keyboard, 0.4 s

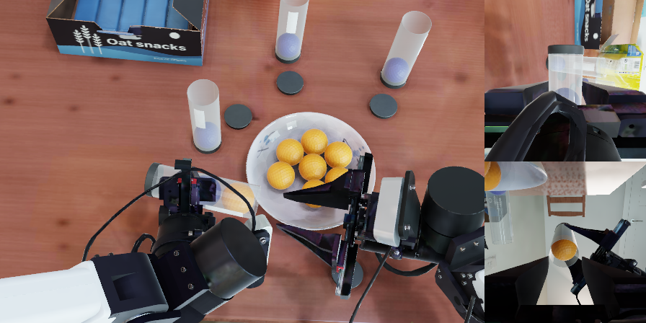R 61 620 242, -96 15 24, -24 0 -97, 37. L -59 622 274, 0 51 86, 7 -86 51, 41. Camera 741, 1 90 44, 100 -1 0

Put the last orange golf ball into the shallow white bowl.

R> a8 f2 w2 x1 L> x41
